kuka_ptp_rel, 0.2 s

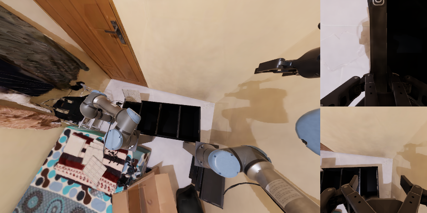R joints -73 -54 -111 -77 82 15, 374 -362 1275, 49 1 -87, -1 -100 -1, 88. L joints -20 -190 -78 2 81 68, 350 755 293, 18 0 -98, 3 -100 0, 27. Camera 71 -20 1598, 31 15 -94, 18 -98 -10

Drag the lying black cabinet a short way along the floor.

L: PTP_REL {A1 -0.19, A2 0.00, A3 0.16, A4 -0.13, A5 0.01, A6 -0.20}
L: GRIP(26.6)
